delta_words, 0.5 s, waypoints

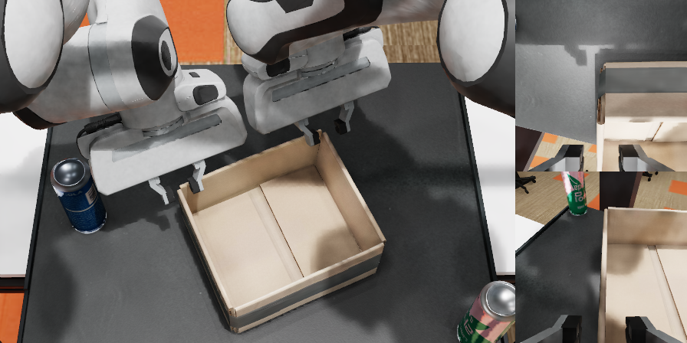R 95 884 570, 22 83 -52, -91 -2 -42, 32. L -99 880 478, 23 83 -52, 91 1 41, 25. Camera 1000, 0 87 50, 100 0 0

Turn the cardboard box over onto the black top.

R right 6 down 21 near 16 tipaway 1 cw 1 close 6 L right 6 down 28 near 14 tipaway 1 open 3
